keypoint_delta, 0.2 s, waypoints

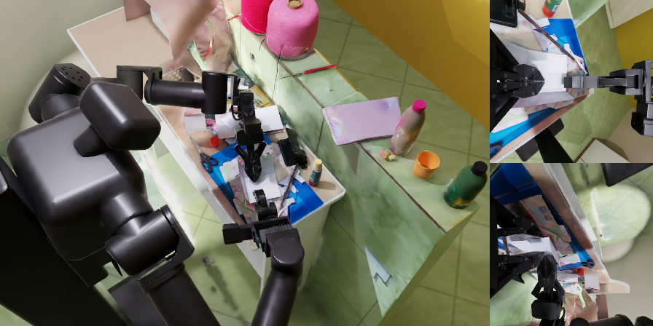R 37 1226 665, -14 60 79, -11 -80 59, 30. L 25 1231 744, 11 76 -64, -99 0 -17, 0. Camera 1265, 0 84 54, 100 0 0

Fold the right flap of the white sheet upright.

R499489506500496503501503498 L501500500499500501499500501
